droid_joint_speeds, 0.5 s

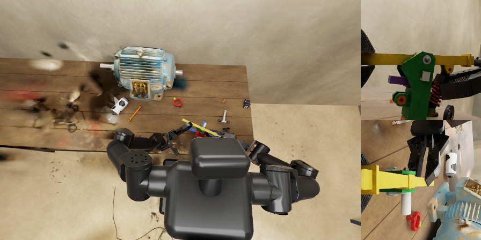R joints -10 -57 67 -91 -28 -27 14, 289 -86 105, 37 85 -38, 92 -40 1, 25. L joints -40 42 -111 -78 -33 5 65, 335 43 129, 60 -80 11, -5 -17 -98, 16. Camera 50 92 1179, 29 2 -96, 8 -100 0

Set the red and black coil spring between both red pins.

[0.01, 0.01, 0.00, 0.04, 0.00, -0.04, 0.01, 1.00, 0.00, 0.00, 0.00, 0.00, 0.00, 0.00, 0.00, 1.00]
